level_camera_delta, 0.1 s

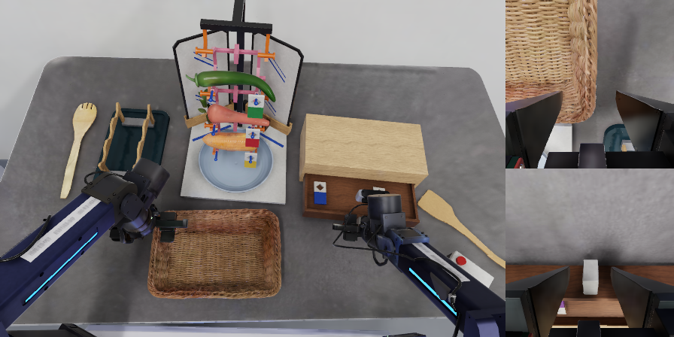R 295 827 296, 5 89 46, -100 1 9, 41. L -189 754 246, 0 100 9, -100 0 0, 49. Camera 860, 3 88 48, 100 -4 0

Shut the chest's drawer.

R502495539504499501501 L500500500500500500501
